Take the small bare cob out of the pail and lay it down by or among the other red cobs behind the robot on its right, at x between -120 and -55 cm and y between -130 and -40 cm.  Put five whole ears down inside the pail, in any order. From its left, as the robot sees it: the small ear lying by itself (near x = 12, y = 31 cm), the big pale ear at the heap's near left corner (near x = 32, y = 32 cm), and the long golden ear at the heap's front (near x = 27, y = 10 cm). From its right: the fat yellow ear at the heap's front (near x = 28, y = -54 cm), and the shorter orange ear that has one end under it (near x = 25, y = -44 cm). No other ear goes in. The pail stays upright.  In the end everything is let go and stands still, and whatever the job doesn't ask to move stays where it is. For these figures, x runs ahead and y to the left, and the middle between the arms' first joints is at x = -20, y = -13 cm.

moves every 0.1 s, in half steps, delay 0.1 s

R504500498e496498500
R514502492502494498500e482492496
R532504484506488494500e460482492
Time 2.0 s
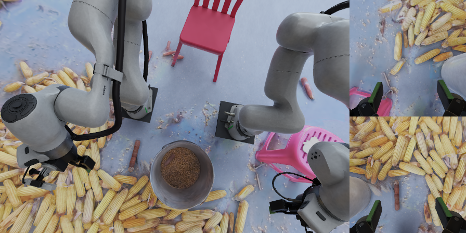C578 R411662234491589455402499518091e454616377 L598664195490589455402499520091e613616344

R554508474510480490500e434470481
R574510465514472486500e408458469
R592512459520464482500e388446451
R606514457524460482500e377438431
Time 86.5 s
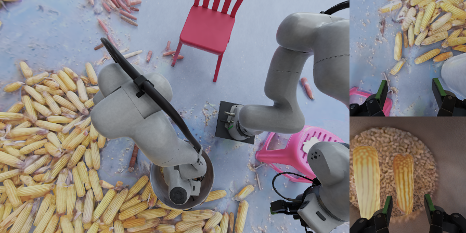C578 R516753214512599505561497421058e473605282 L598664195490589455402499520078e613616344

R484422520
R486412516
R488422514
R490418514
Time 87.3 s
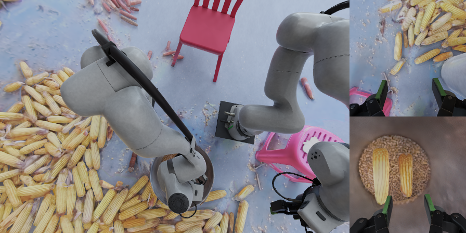C578 R515729215512599506561498421058e460595294 L598664195490589455402499520078e613616343

R490416510502504506500 L484526480504510498500
R492410506502502510500 L476538470504514496500
R494422500500502510500 L476536468504514498500
R494420496502502510500 L470548460504518498500
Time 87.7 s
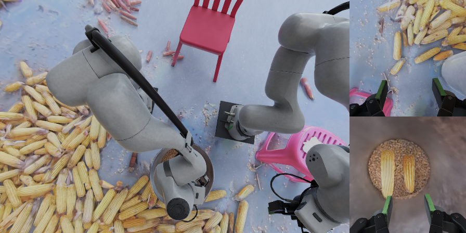C578 R514717217511599509561500421058e454593299 L597666194489590457403500523078e613613341

R492418496502504510500 L466558454506524496500
R490410492504504512500 L460566446508528496500
R490426490502504512500 L464558454506522498500
R480426488502504512500 L464560452508524496500
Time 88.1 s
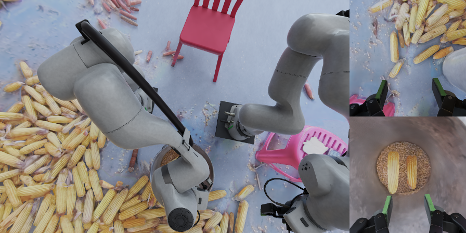C578 R514704218509599513562505421058e449591302 L592674189487591461405501532078e615607333

R468426486502504512500 L464562452508524496500
R458420486502504512500 L462566448508528496500
R464434484500504512500 L468554454506522498500
R450440482500504510500 L466560456506524498500
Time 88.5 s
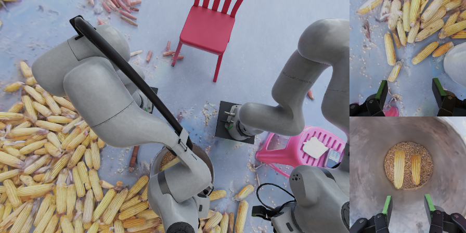C578 R511693218507598517562509422058e446591304 L588683184486593466410502543078e616600321

R436448482500504510500 L466564456506526498500
R420448479500504510500 L462572456508528496500
R430460479498502508500 L468560462506522498500
R424468477498502506500 L466566462508524496500
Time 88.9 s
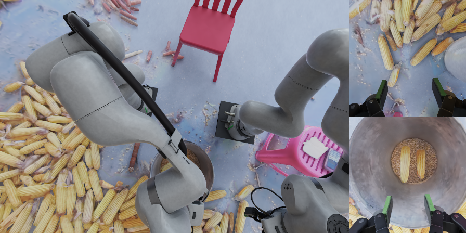C578 R504685217506598520561513421058e443590306 L584691181484594471415502552078e617595310

R416476479 L466574462508526496500
R406482477498500504500 L462582462508530496500
R398486477 L462592464510532494500
R394490477 L462598466510532494500
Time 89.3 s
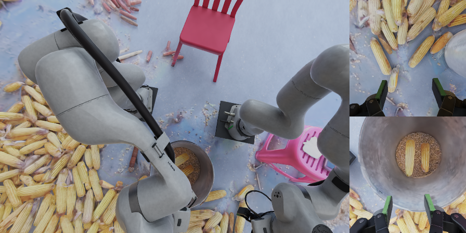C578 R492679215507597522560514421058e439590308 L578702177483596478423500563078e614591295

R392496481494498502500 L464600468510532494500
R394500483 L466602472508532494500
R392502487496498502500 L470602476508532492500
R394502489 L472602480508532492500
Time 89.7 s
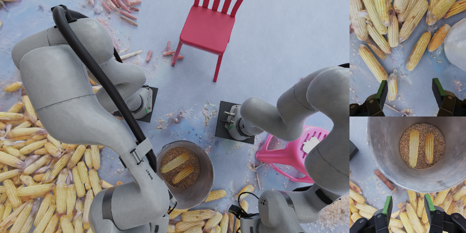C578 R477677213508597522560513421058e435590310 L573716175482597487433498575078e607590280

R394502489496500502500 L472602484508532492500
R394502487 L474602486508532492500
R394502487496500502500 L476602488506532492500
R394502487 L478604494506530492500
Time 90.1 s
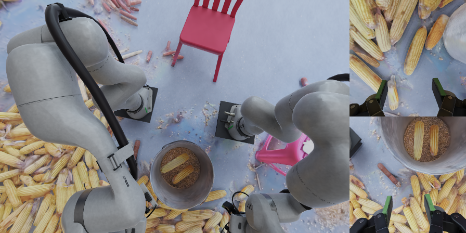C578 R463676211511597523560512421058e432590312 L568730175484599495446496584078e598592266

R394502487496498502500 L478606498506530492500
R394500485e476504504 L476606502508530494500
R392498483496498502500e480504500 L478606506508530494500
R394496481 L480604508506530494500
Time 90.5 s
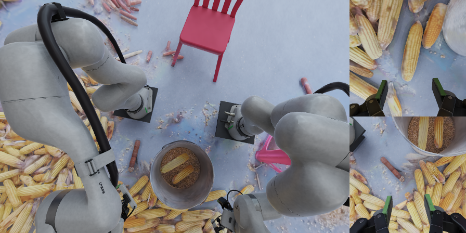C578 R448676211513597523560510421058e429590314 L565744177486599502458493591078e588596255

R404494481 L484596508506528494500
R426494481498500506500 L492576504504522496500
R436494482498500508500 L496562500502516498500
R440496480498500508500 L498548498502514498500
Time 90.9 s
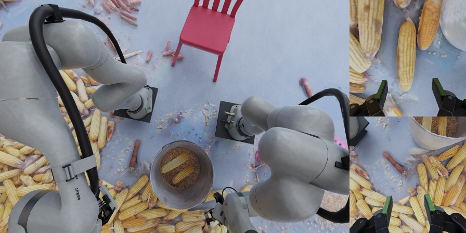C578 R436675210516596522560508421058e426591314 L561757180490599507470490595078e581602246

R442498480498498508500 L498540500502512500500
R444500480498498510500 L498534500500510500500
R450502480500500510500 L500530500500508500500
R456502480500500512500 L502526500500508500500
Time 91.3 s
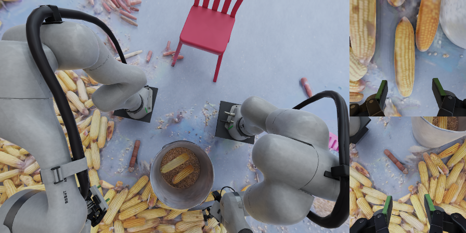C578 R430674210518596522561507421058e426591314 L561762180492599509475489596078e578605242

R458502480500500512500 L502524498500506500500
R460502480500500512500 L502522498500506500500
R460502480500500510500 L500522498500506500500
R462502480500500510500 L502520498
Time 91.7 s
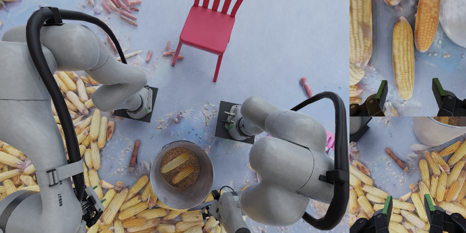C578 R427674209518596522561507421058e426591313 L560764181493599511477488597078e577607241

R468502482500500510500 L502516498
R474504482500500510500 L504512498
R480504482500500510500 L506508496
R482504482500500510500 L506506496
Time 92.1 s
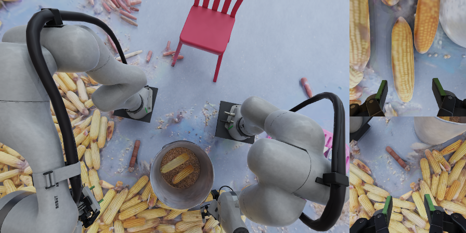C578 R425674209518596522561507421058e426591312 L560766181493599511478488597078e576608240

R482504482500500510500 L506506496
R482502484500500510500 L504506498
R484502484500500510500 L502504500
R486504488500500508500
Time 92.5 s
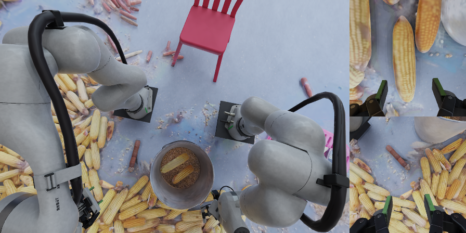C578 R424674208516596522561508421058e427591311 L560767180493599510479488597078e577608239

R490502494
R494502496
hold
hold
